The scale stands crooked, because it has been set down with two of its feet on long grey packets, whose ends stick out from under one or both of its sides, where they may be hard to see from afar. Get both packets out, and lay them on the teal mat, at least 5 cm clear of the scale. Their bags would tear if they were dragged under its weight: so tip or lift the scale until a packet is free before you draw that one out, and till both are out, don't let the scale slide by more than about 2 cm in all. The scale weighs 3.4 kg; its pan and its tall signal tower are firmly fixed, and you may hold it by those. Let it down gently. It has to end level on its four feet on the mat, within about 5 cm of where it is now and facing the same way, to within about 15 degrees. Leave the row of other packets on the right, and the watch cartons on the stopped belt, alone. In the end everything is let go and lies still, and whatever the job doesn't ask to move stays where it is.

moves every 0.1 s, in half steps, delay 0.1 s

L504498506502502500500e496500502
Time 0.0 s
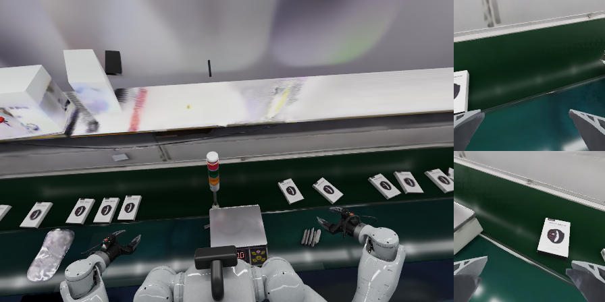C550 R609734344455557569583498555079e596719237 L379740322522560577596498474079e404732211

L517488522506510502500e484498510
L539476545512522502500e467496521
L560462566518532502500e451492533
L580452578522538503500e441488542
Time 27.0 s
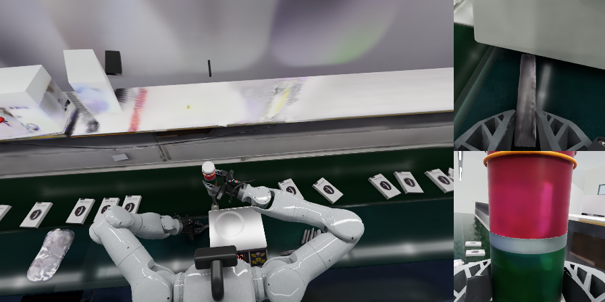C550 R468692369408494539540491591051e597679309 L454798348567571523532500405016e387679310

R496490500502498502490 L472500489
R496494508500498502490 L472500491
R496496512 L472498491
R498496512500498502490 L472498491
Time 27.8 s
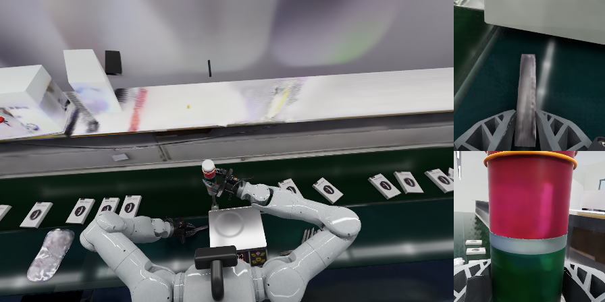C550 R468695373408496539539494592051e595679311 L443798344567570523532500405016e383678305

R498492506 L478500491
R496492504500498502490 L478500493
R498492504 L480500493
R498490504 L482500494
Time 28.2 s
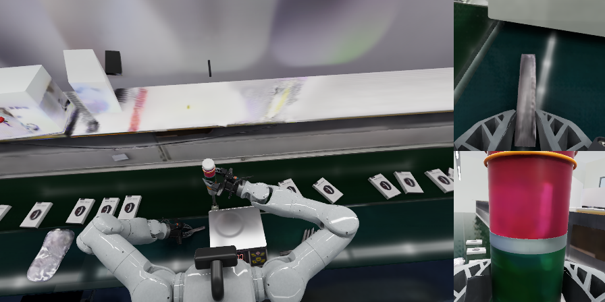C550 R467696375408497539539496592051e594679312 L438798343567570523532500405016e381677302

R498490504500500502490 L484500494
R498490504 L484500496
R498490502 L486500496
R498490502 L488500496
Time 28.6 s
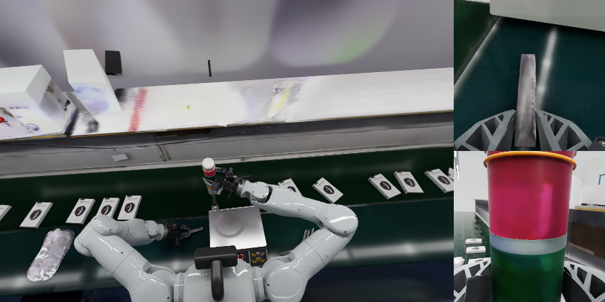C550 R467697376408498539539497592051e594679313 L435798342567570523532500405016e380677301

R498490502 L490500496
R498490502 L490502496
R498490502500498504490 L490502496
R498490502 L492500496
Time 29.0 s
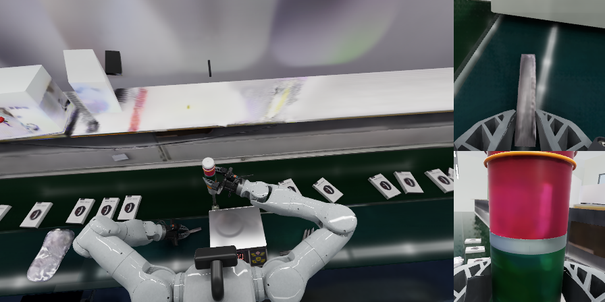C550 R467698377408498540540497592051e593679313 L433798341567570523532500405016e380677300

R498490500 L494500498
R498490498502500502490 L494500498
R500492498 L492500496
R500494500500500500490 L492500496
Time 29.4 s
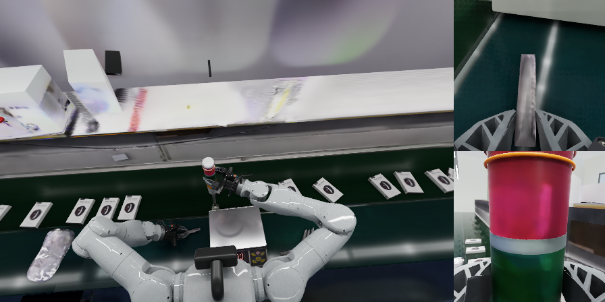C550 R467698378408498540540498592051e593679314 L432798341567570523532500405016e379677299

R498492498 L496500498
R498494498 L496500498
R500496498 L496500498
R500496498 L496502498
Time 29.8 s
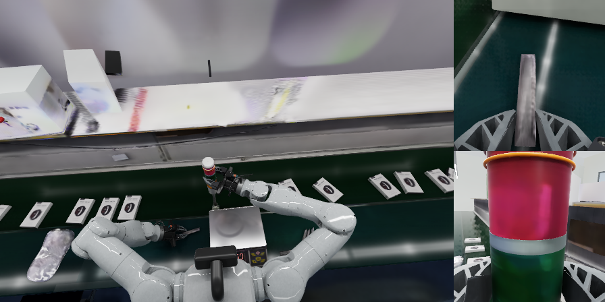C550 R467698378408499540540498592051e593679314 L431798341567571523532500405016e379677299

R500496498 L496500498
R502498500 L496500496
L496500496
L496502498
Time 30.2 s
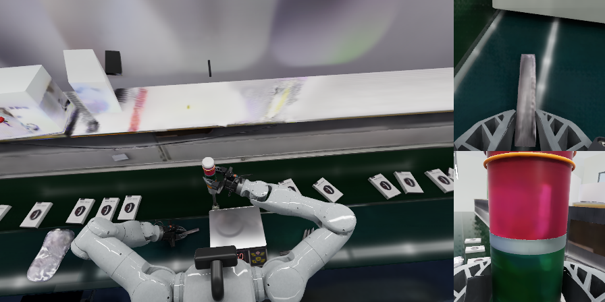C550 R467698378408498540540498592051e593679314 L430798340567571523532500405016e379677299

L494502498
L496502496
L496502496
L496502496
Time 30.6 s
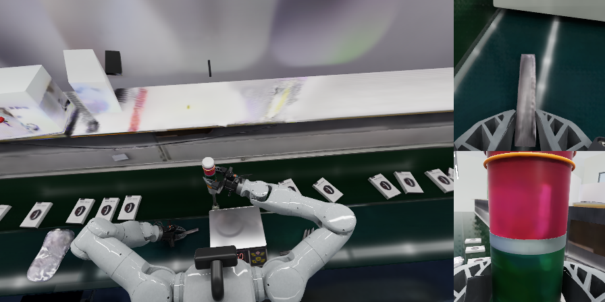C550 R467698378408498540540498592051e593679314 L429798340567570523532500405016e379677298

L496502496
L498502496
hold
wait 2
R502498500500500500529 L500500498500500500525
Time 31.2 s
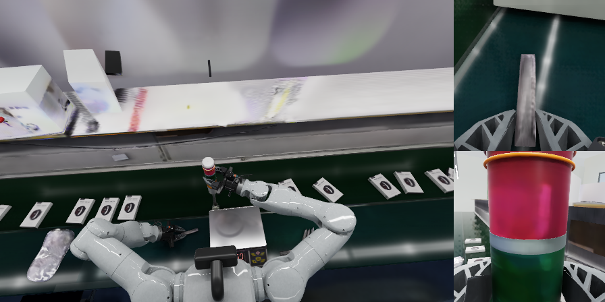C550 R467698378408498540540498592051e593679314 L429798340567570523532500405016e378677298

R502498500500500500529 L500500498500500500525
R500500500500500500524 L502500500500500500518
R500500500500500500505
hold
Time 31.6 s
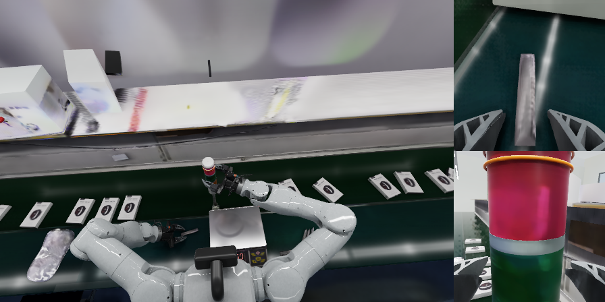C550 R468698378408498540540498592078e593679313 L429799340567571523532500405039e378677298

hold
hold
R510488494 L500486500500500500539
R522474491 L498472500500500500539
R538452485 L490452500500500500524
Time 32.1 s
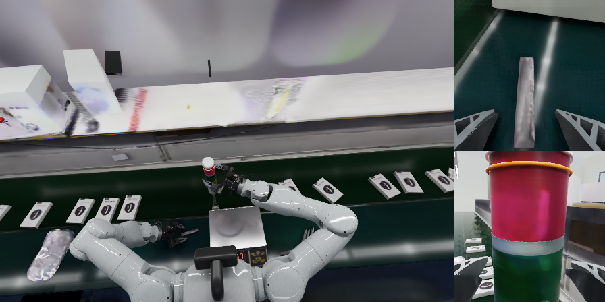C550 R469697377408499539539498592078e595679311 L429797340567570523532500405063e378675297

R549436479 L486438496500498500506
R555428477 L478434495
R555428477 L472436493
R555428477 L466440493
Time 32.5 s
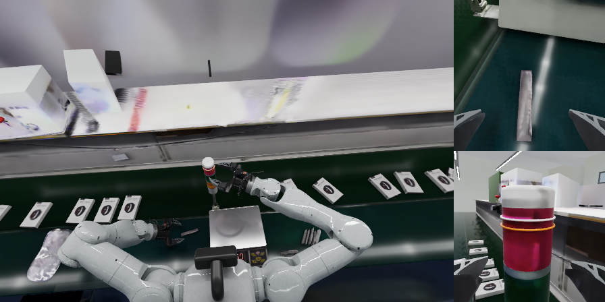C550 R479686373408499539539499592078e601680301 L426785338567570523532499405078e379666291

R555428477 L464442491
R532454487 L476466495
R510480496 L490488502
hold
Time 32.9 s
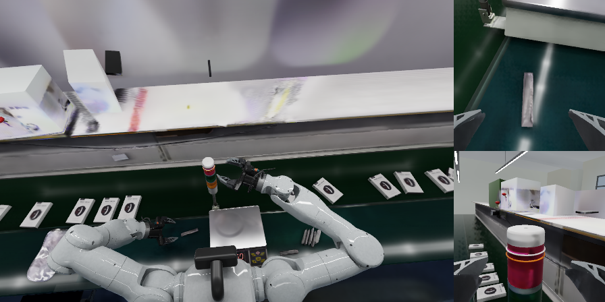C550 R487675370408498540540498592078e605683292 L421776337567570523533500405078e380659286

hold
hold
hold
hold
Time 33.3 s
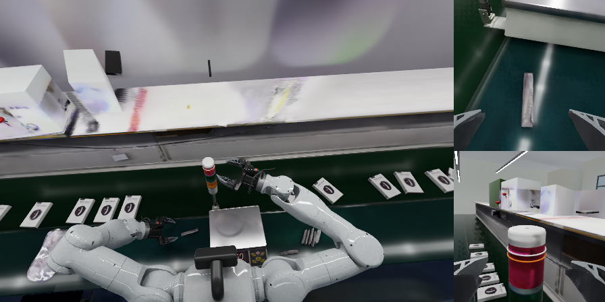C550 R487675370408498540540498592078e605683292 L421776337567570523533500405078e380659286

hold
hold
hold
hold
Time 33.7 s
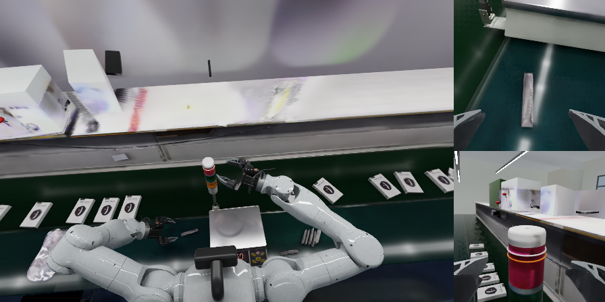C550 R487675370408498540540498592078e605683292 L421776337567570523533500405078e380659285

hold
hold
hold
hold
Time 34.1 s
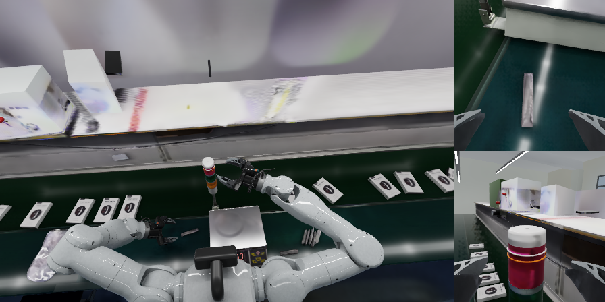C550 R487675370408498540540498592078e605683292 L421776337567570523533500405078e380659285

done
